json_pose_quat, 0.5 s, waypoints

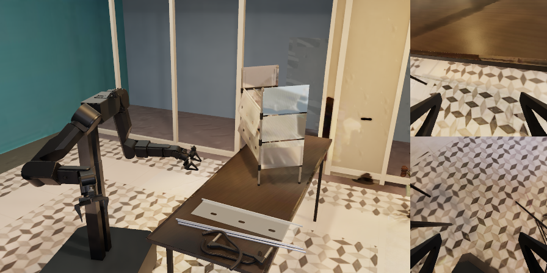R 306 -581 164, 34 -51 -79, -84 -55 0, 99. L 612 268 59, 84 8 -53, -2 -98 -18, 99. Base. Camera 1027 -1854 1046, -16 93 -34, 99 17 0
{"right": {"position": [0.306, -0.581, 0.164], "rotation": [0.153, 0.833, -0.449, 0.285], "gripper": 0.099}, "left": {"position": [0.612, 0.268, 0.059], "rotation": [0.073, -0.874, 0.049, -0.478], "gripper": 0.099}, "base": [0.000, 0.000, 0.000]}

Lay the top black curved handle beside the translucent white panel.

{"right": {"position": [0.306, -0.582, 0.163]}, "left": {"rotation": [0.073, -0.874, 0.050, -0.478]}, "base": [0.024, -0.004, 0.028]}
